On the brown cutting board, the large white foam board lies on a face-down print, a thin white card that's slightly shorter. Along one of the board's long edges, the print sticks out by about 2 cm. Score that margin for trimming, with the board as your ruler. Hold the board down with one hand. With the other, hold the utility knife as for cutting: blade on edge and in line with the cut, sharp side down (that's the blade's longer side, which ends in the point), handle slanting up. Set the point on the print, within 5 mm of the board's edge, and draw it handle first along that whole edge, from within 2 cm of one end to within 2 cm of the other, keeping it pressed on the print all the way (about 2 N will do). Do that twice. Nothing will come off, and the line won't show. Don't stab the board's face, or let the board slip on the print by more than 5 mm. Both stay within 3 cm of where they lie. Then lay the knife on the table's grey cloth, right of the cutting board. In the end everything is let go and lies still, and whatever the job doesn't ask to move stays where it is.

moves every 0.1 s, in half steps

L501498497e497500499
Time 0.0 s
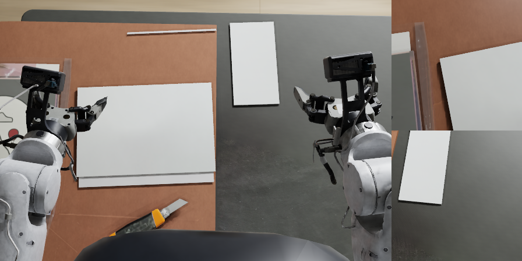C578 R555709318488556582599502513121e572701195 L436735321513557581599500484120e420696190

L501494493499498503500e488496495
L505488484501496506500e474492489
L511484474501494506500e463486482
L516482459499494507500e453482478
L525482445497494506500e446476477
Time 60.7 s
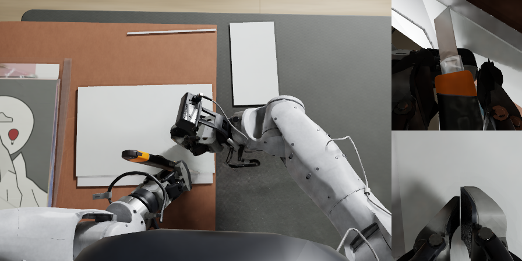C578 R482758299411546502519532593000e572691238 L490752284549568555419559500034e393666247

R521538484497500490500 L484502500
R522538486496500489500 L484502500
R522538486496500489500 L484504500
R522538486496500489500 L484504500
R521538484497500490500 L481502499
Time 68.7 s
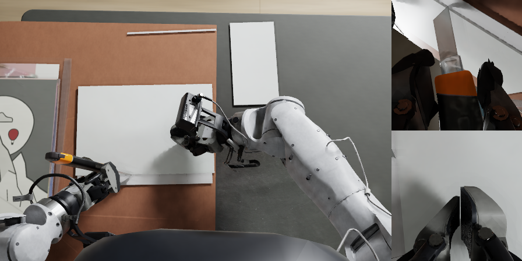C578 R482758299411546503520532593000e572691238 L454752283549568555419559500034e373648234

R523538483496500489500 L485502501
R524538485497500490500 L485502501
R524538485495500491500 L487502501
R524538485495500491500 L487502501
R522538486496500489500 L489502501
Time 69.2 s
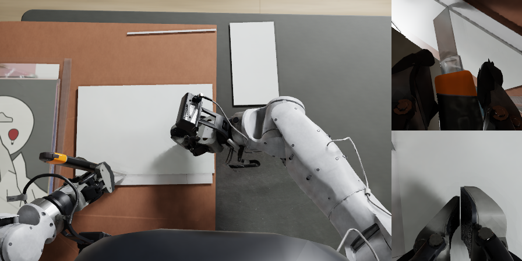C578 R482758299411546503520532593000e572691238 L451752283549568555419558500034e372647233

R521538484496500489500 L494502501
R521538484496500489500 L496502500
R522538486496500489500 L496502500
R522538486497500490500 L496502502
R521538484497500490500
R522538486496500489500
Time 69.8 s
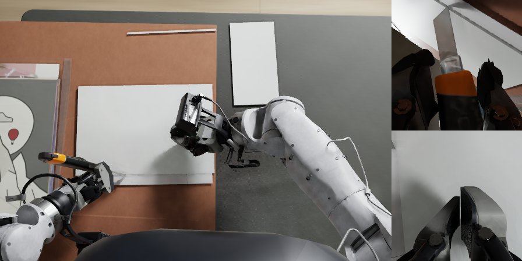C578 R482758299411546503520532593000e572691238 L451752283549568555419558500034e372647232

R522538486494500489500
R522538486495500491500
R522538486497500490500
R521538484496500489500
R521538484496500489500
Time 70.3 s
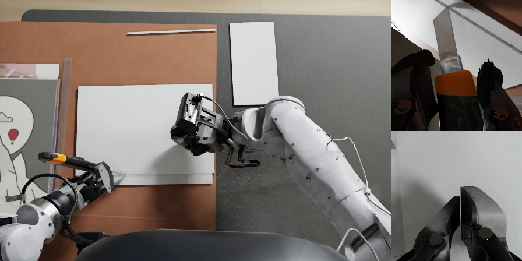C578 R482758299411546503520532593000e572691238 L451752283549568555419558500034e372647232

R522538486496500489500
R522538486497500490500
R521538484497500490500
R521538484496500489500 L496502500
R522538486496500489500 L494502501
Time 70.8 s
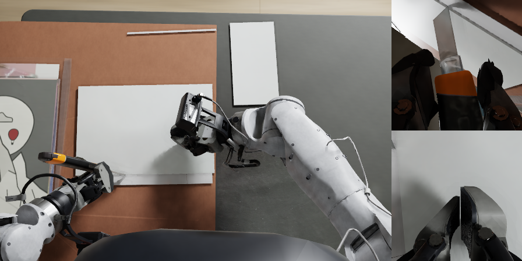C578 R482758299411546503519532593000e572691238 L451752283549568555419559500034e372647232

R522538486497500490500 L491502500
R521538484497500490500 L489502501
R522538486496500489500 L487502501
R522538486496500489500 L485502501
R522538486496500489500 L485502501
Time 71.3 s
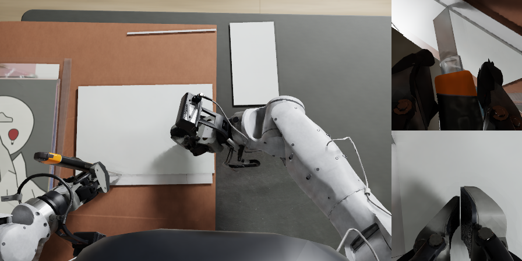C578 R482758299411546503519532593000e572691238 L449752283549568555419559500034e371646231

R521538484497500490500 L487502501
R521538484497500490500 L487502501
R522538486496500489500 L487502501
R522538486496500489500 L487502501
R521538484496500489500 L485502501
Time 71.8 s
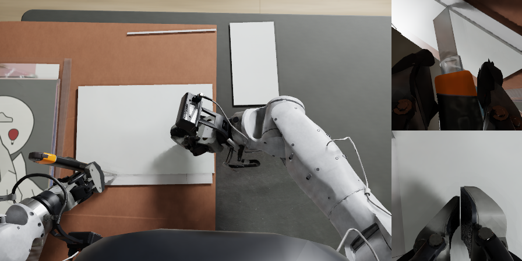C578 R482758299411546503520532593000e572691238 L446752283549568555419559500034e370645230

R521538484496500489500 L484502500
R522538486497500490500 L486502499
R524538485497500490500 L487502501
R524538485497500490500 L487502501
R522538486496500489500 L487502501
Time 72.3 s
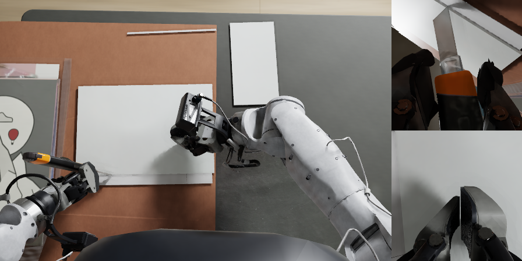C578 R482758299411546503519532593000e572691238 L443752283549568555419559500034e370644229

R522538486496500489500 L487502501
R522538486496500489500 L487502501
R521538484496500489500 L484502500
R521538484496500489500 L484502500
R522538486497500490500 L487502501
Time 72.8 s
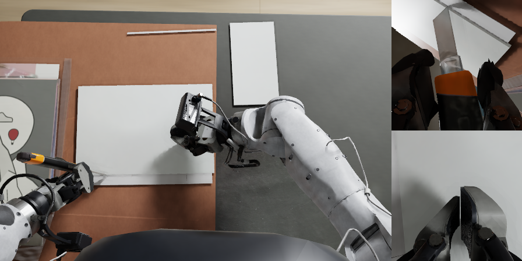C578 R482758299411546503520532593000e572691238 L441752283549568555419559500034e369643228

R524538485497500490500 L487502501
R524538485497500490500 L487502501
R522538486494500489500 L487502501e500492504
R522538486494500489500 L486502499e500492504
R524538485496500489500 L487502501
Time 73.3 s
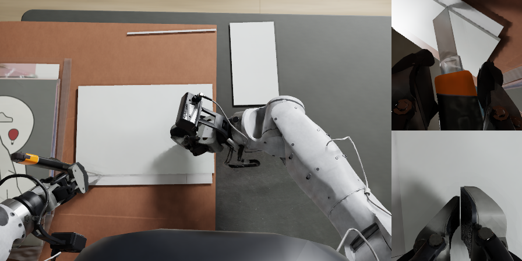C578 R482758299411546503519532593000e572691238 L438752283549568555419559500034e369642228

R524538485497500490500 L487502501
R521538484497500490500 L487502501
R522538486496500489500 L487502501
R524538485496500489500 L487502501
R524538485496500489500 L486502499
